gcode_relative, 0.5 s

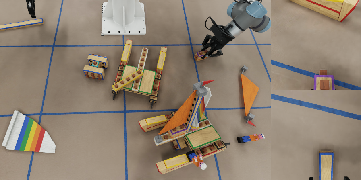R 24 -507 74, 5 -25 -97, 98 21 0, 54. L 299 430 33, 14 -48 -86, -96 -27 -1, 32. Camera 851 -9 816, -41 6 -91, 5 100 5

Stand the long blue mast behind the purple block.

T1 G91 G1 X1.6 Y-5.6 Z-38.7 A-0.2 B0.0 C0.2 S53.4
T2 G91 G1 X0.0 Y0.0 Z0.0 A0.0 B0.0 C0.0 S0.3
